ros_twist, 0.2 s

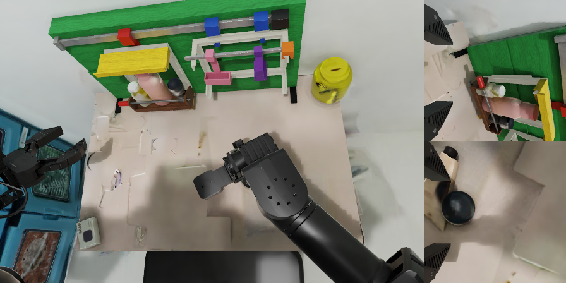R 327 -142 57, 9 5 -99, 88 46 10, 93. L 402 323 179, 75 -36 -56, -43 -90 0, 85. Camera 150 -205 829, 32 21 -93, 3 -98 -21

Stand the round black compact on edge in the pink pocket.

right_twist: {linear: {x: -0.045, y: 0.020, z: -0.067}, angular: {x: -0.19, y: 0.36, z: 0.10}}
right_gripper: {position: 0.095}
left_twist: {linear: {x: 0.000, y: 0.000, z: 0.000}, angular: {x: 0.00, y: 0.00, z: 0.00}}
left_gripper: {position: 0.086}
